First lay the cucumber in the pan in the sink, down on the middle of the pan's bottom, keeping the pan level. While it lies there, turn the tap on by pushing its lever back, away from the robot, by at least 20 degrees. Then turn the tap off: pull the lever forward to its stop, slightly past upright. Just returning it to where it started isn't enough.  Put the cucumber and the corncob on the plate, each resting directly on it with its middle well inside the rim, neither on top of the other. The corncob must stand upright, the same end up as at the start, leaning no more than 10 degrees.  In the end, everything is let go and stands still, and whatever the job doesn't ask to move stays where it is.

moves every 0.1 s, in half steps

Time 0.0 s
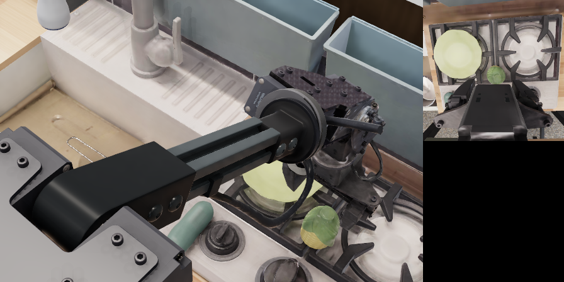C551 R525624333508599515425496566056

R474502500496498501495
R445512498492496503495
R411514499491492505489
R389514498489488506491
R378518497487486506487
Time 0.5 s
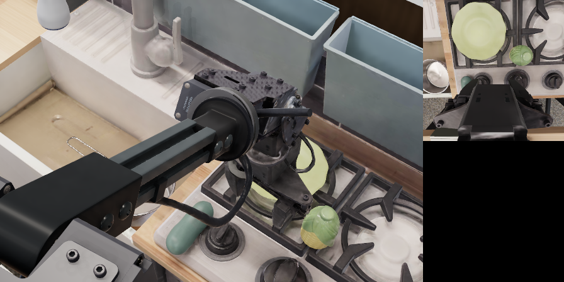C551 R508626334504599510424497565043

R378520497487486506491
R404540496485486506487
R429556496484484504491
R465554495490490501495
R489548494494496501500
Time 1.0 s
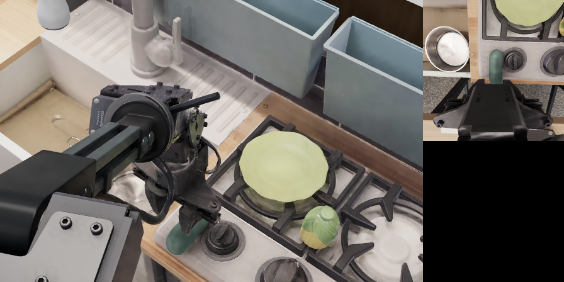C551 R490634334500600503419499559029

R501530494
R501516496
R500510498
R502510498
R502510498
R502508498
R502508498
R502510498
R500510498
R501508496
R501508496
R502508498
R500510498
R503528495
R505546493
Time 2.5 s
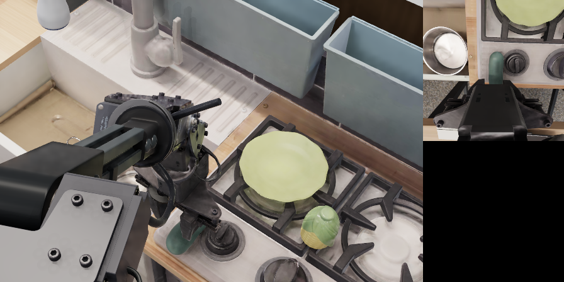C551 R490638334500600503419499559028

R503554490
R501550492
R501532494496502501483
R501516494498502500483
R501510494498500500488
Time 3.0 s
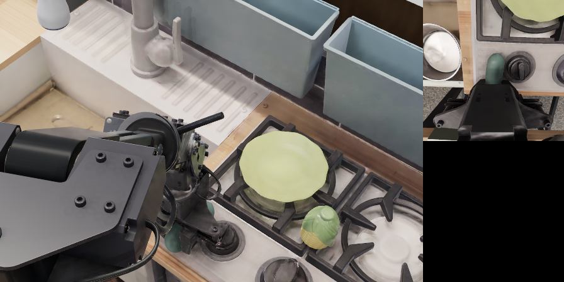C551 R490644334501600502419499559023

R501510494498500500489
R501508494498500500489
R501508494
R501508496
R501508494
R501510494
R501510494
R501508496
R501510494
R503508493
R501510494
R501510494
R501510494
R501508496
R501508496
R501510494
R499488496498492500490
R500464498498486500490
R480466527498466500490
R462476558502450500490
R442500577502444500490
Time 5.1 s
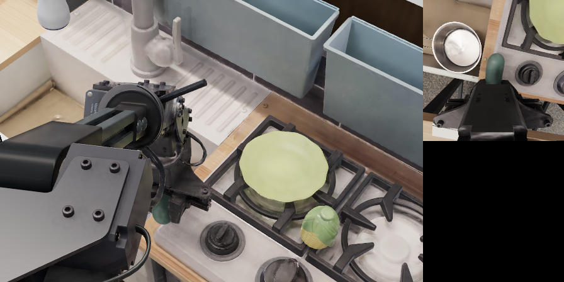C551 R485637341500600503408499539023

R437518582498448500490
R446544562494444499490
R462560544496442499490
R483556519496468501490
R495544507498490500490
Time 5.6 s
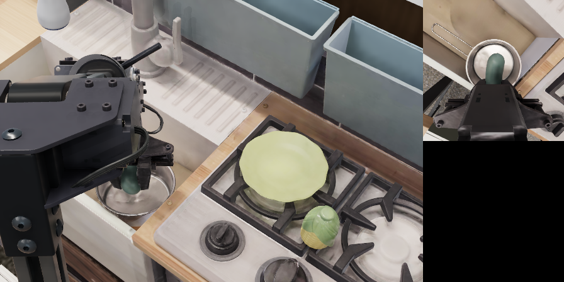C551 R475646353500600501400500502023

R500524500
R502514500
R500510500
R500508500
R502508500
R500510500
R500510498
R502508500
R502508500
R500508500
R500510498
R500508500
R500508500
R502510498
R502524500
R502540502
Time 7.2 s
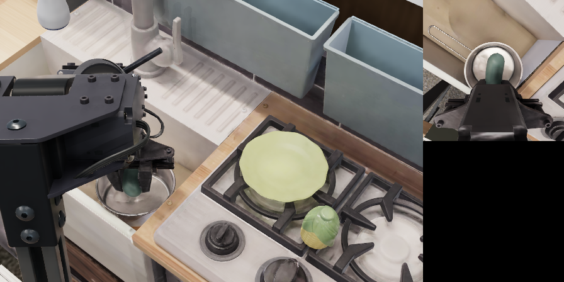C551 R476648353500600502400500502023

R502548498
R501550496
R501544496
R501540496
R502526498500498500516
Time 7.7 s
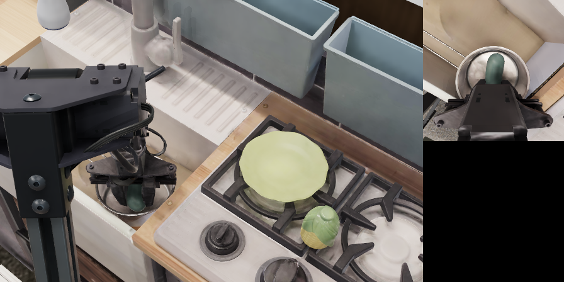C551 R476657354500600501400500502024

R501518496498498500516
R501510496500498500511
R501510496
R502510498
R502508498
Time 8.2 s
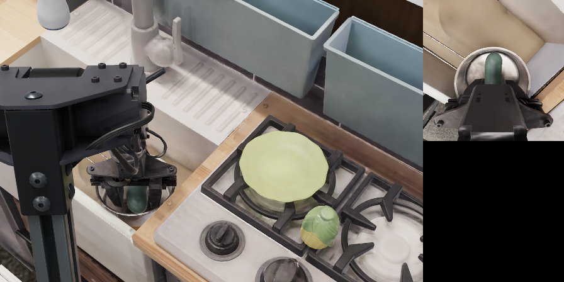C551 R476657354500600502400500502037

R501508496
R501508496
R503510495
R501510496
R502508498
R502508498
R501508496
R501510496
R501510496
R499480496502500500500
R502448498506502499500
R504428516529516494488
R508412539555528488488
R510420569561528487481
R512430593557524490487
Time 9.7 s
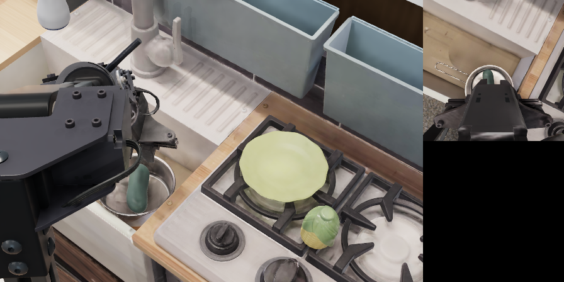C551 R478640363512594533403505523018

R515440605559526489486
R516444609559526487492
R515466589537514493491
R514488571518504497500
R517504548
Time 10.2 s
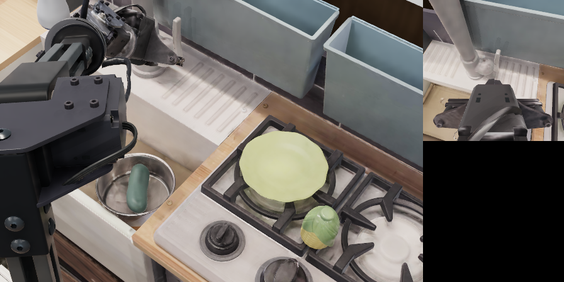C551 R482625386526573563408500539000

R517510536
R517512518
R513514504
R508514499
R506512499
R506512497
R506512499
R506512499
R506512499
R506514499
R506512499
R506512499
R506512499
R506512499
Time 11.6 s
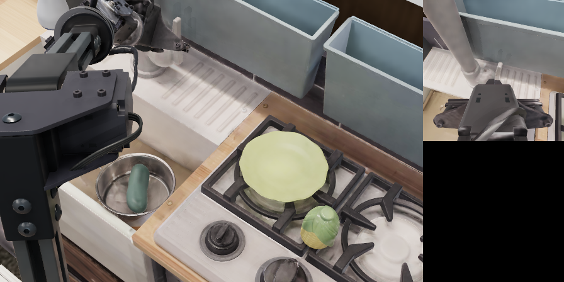C551 R483625390526573563408499539000

R514512510
R523510521
R526510525
R530512524
R526512523
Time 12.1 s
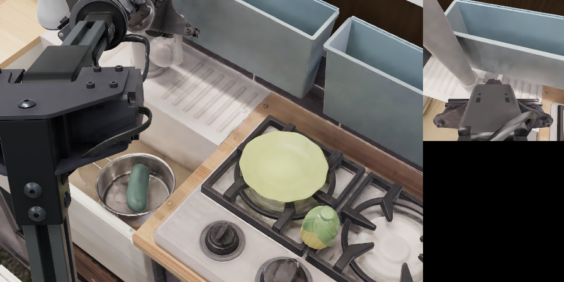C551 R486624395525572564407499538000

R525512519
R519516507
R514514500
R512516496
R510516497
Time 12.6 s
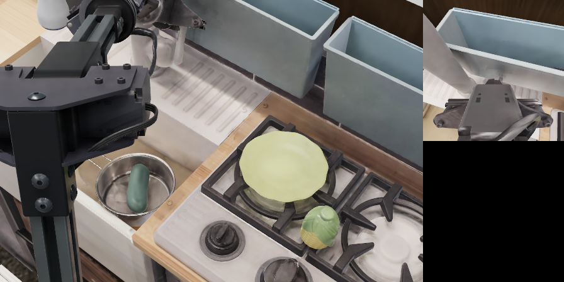C551 R488624397525572565407499538000

R510514497
R510514497
R510514497
R510516497
R506510497
R504506497
hold
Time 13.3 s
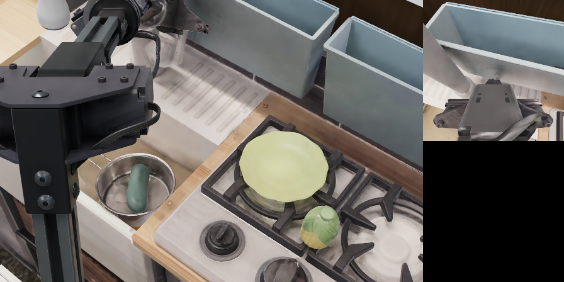C551 R489625397526573563408499538000

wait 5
R500502500500500500524
R498504498500500498524
R496510499500500500519
R494514499500500500505
R496520503
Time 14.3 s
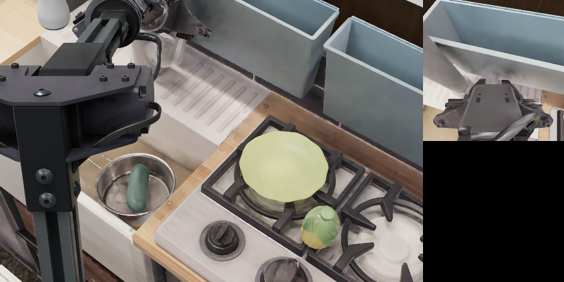C551 R489627397526574562408499540025

R499524506
R499516508
R499506510
R499500508504498501475
R497496507504498501475
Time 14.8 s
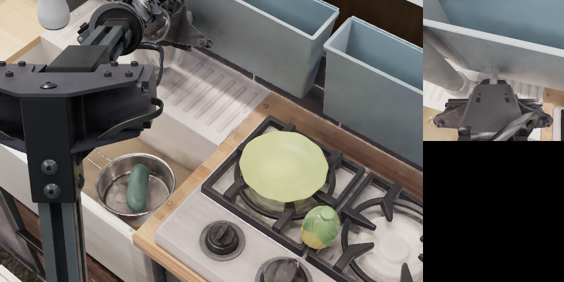C551 R490631397527575561409500541013

R497494507504498501487
R497494507504496497490
R497494507504496497490
R497496505504496497490
R492494499505496495490
R487490492509496493490
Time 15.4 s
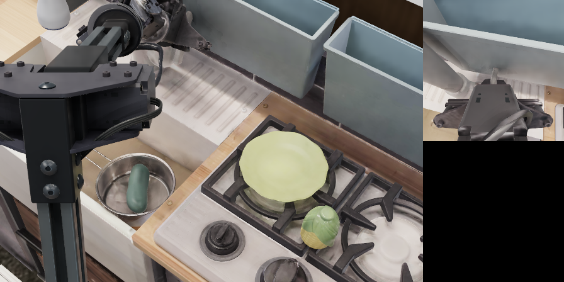C551 R489631397528573562410498543011

R478488485511494490490
R473490478511494490490
R474498473506494489491
R471498470505494489491
R474498473503492490492
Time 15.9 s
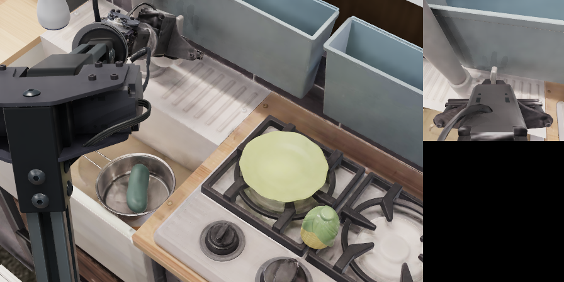C551 R487631394532565569410498543009

R476498477501494492492
R481500481499494494492
R484500486497496496492
R484500488497496496492
R484500486497494496492
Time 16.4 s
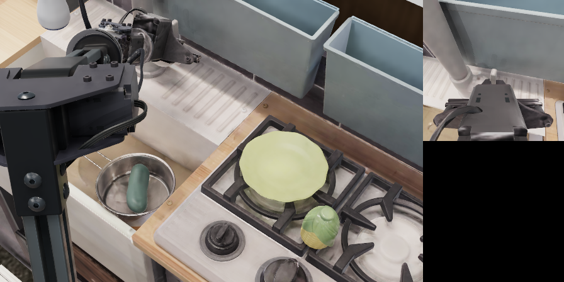C551 R487631393533563570409500542009

R486502486495496497492
R484500488495496497492
R484500488497494496492
R484500488497494494492
R484500486495496497492
R484498488
R484498488497494494492
R484498488497494494492
R484500488497494496492
R484500486495496497492
R484500486495496497514
R484500488497494496512
R482500488498496498509
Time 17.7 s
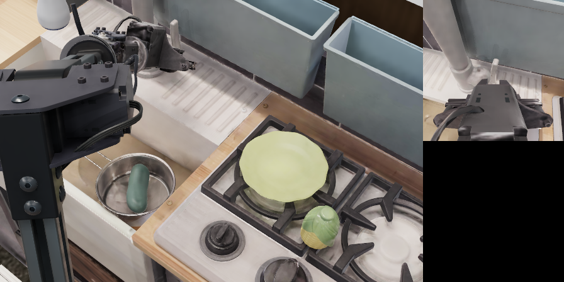C551 R486632391533565569408504540019

R488494500
R490492501
R492492501
R486500472485492506507
R474508443465484511507
R470510417452478515500
R468508408446476518500
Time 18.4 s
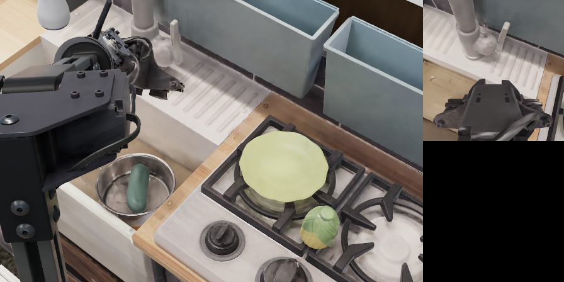C551 R480636378519585549403507525026

R471514399444478518500
R475520400444478516500
R482534420441478515513
R486544447442478517513
R495546479467490509508
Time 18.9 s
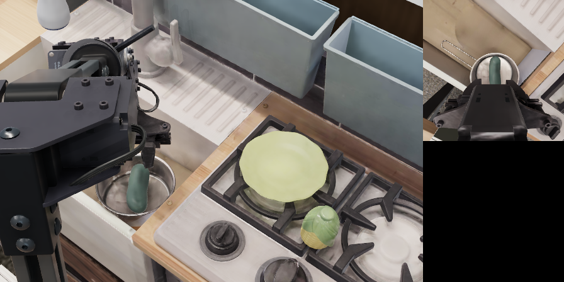C551 R475643357501600503400501503038

R500544498490500501500
R500522502
R499506504
R499500504
R499500504
R499500506
R499500506
R499500504
R499498504
R499500506
R501500506
R499498504
R499498506
R499498506
R501514508
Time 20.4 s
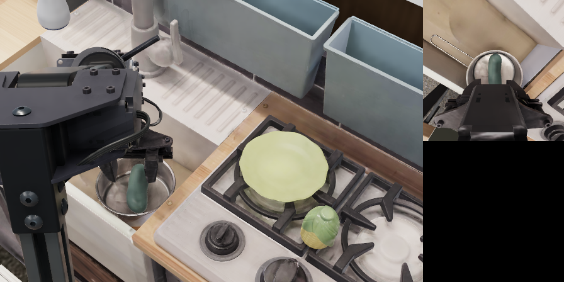C551 R475648357501600499400501502039

R504530512
R503540508
R501542506
R501534506
R501530504
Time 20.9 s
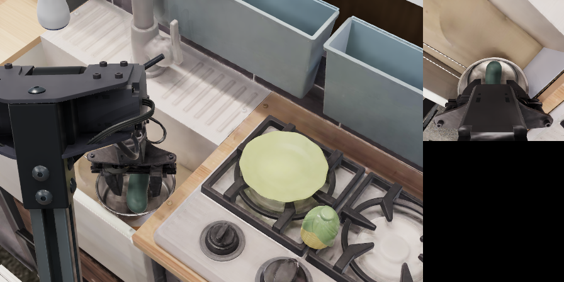C551 R476656357501600499400501503039

R499516506504502499472
R499504506504502499472
R499500504504500499483
R499498506504500501490
R499500504502500500490
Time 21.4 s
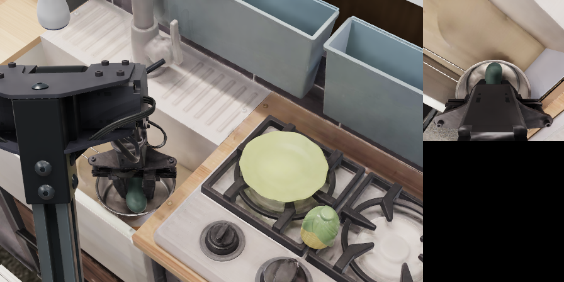C551 R476658357501600499400501503022

R499500506504500499490
R499498506
R499498504
R499500506
R499500506
R499500504
R499498504
R499500506
R499500504
hold
R500470502
R501442504
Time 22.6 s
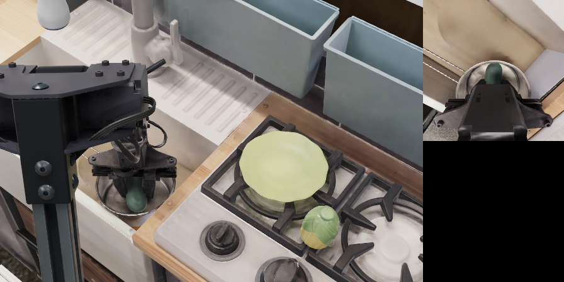C551 R476657357500600499400500504022

R510432499500524500490
R519422503502546500490
R551428507502560500490
R580434509504564499490
R596440508502570500490
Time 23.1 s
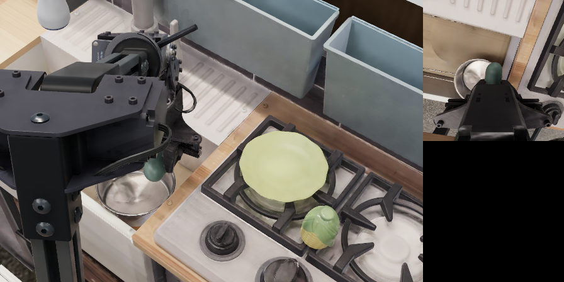C551 R486641358500600499412500547022

R598446504502570498490
R598448504502570498490
R596446504502570500490
R596454504502570500490
R595462502500568498490
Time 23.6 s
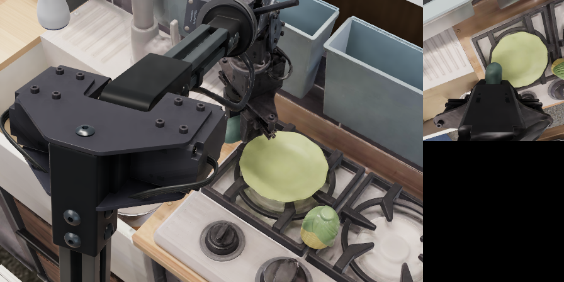C551 R510628360500600501456499590022

R567494500500564498490
R540526500500560500490
R518540497498532500490
R508538501500508500490
R500522500
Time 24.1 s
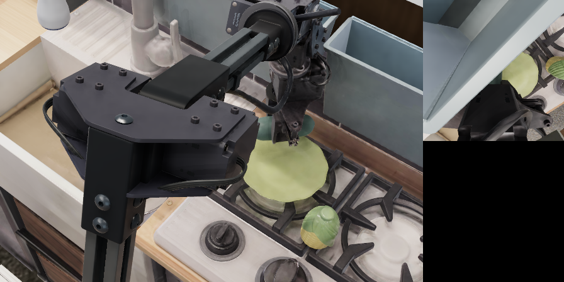C551 R517632360501600501486499599022

R500508498
hold
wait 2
R499510496
R499516492
R499520492
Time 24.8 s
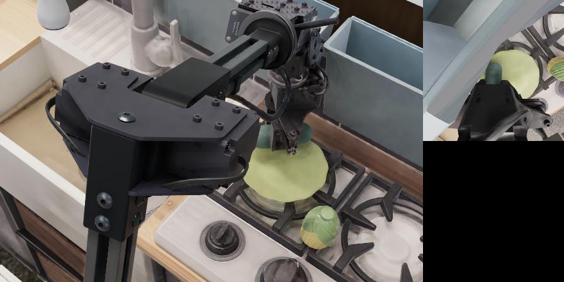C551 R517635360501600501486499599022

R500520498
R500514498498500500515
R500508498498500500515
R500502500500500500511
hold
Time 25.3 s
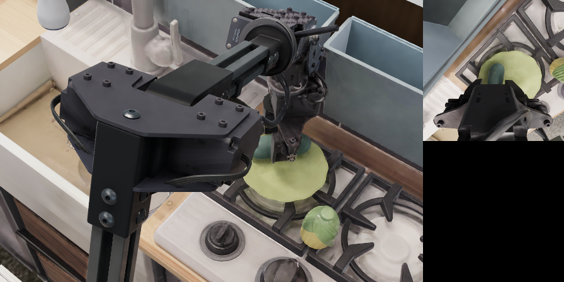C551 R517637359501600501486499599036

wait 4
R500478500500494500500
R500452498500488500500
R506440485500462498506
R510440474502442498506
R522446444502438500508
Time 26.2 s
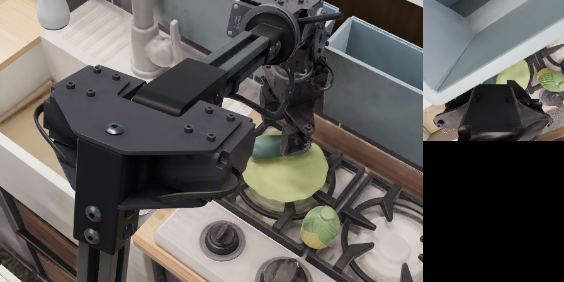C551 R518629356501600501456499590042

R529458419500440500506
R533468406498444500508
R535474410500444500505
R528494425500442500507
R520512445500442498505
